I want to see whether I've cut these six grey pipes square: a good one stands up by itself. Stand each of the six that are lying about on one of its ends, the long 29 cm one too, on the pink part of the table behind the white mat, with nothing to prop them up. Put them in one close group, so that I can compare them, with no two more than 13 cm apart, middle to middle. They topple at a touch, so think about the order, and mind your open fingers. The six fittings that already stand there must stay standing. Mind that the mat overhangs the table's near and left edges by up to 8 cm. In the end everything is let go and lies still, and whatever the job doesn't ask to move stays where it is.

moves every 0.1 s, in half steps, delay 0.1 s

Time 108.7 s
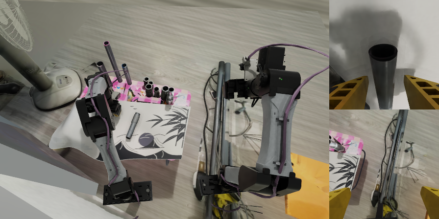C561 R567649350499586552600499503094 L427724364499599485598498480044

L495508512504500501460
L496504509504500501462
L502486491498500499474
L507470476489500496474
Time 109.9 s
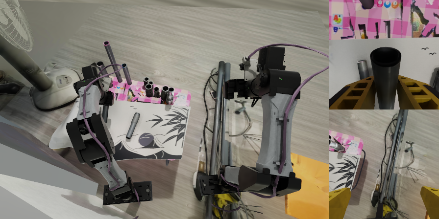C561 R567649350499586552600499503094 L426696374495589546599510493027

L503354600630486500490
L503344598630486502490
L508344595629488504490
L511342588629488504490
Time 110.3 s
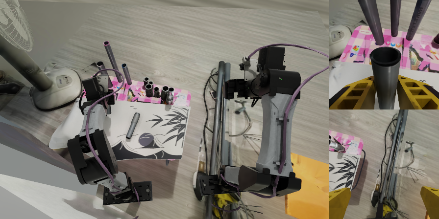C561 R567649350499586552600499503094 L426691382488560579599509508027

L518364586618490503490
L518388584610488503490
L518452601576492500490
L522502610549496497490
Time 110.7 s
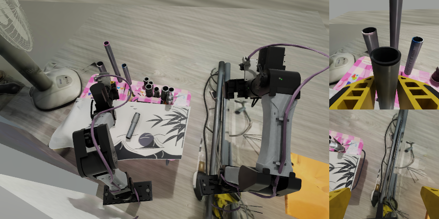C561 R567649350499586552600499503094 L430688394485527595599505515027

L515496605534500498490
L508468601535500502490
L502440576536500504490
L503442557532500503490
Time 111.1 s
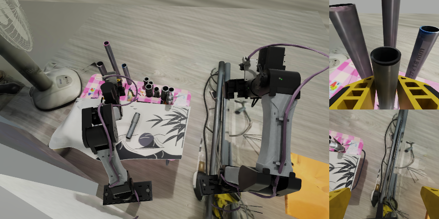C561 R567649350499586552600499503094 L430699408485525596599503515027

L506446535527500502490
L508446525525502502490
L509444520525502502490
L509442519525502502490
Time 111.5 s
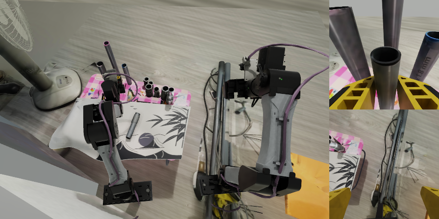C561 R567649350499586552600499503094 L430699410484523596599503516027

L509444519523502503490
L510444518523502501490
L508450517521502501490
L507460511517502502490
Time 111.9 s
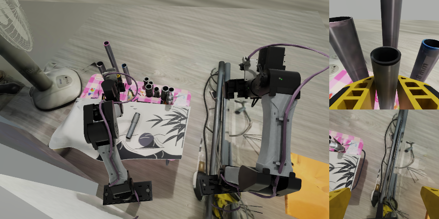C561 R567649350499586552600499503094 L431695411485518597599502515027

L501472506511500502490
L500488502
L500496502
hold
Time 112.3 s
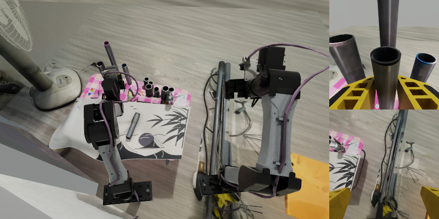C561 R567649350499586552600499503094 L431692412485513598599502515027

hold
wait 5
L499508502
L499514506
L498522509
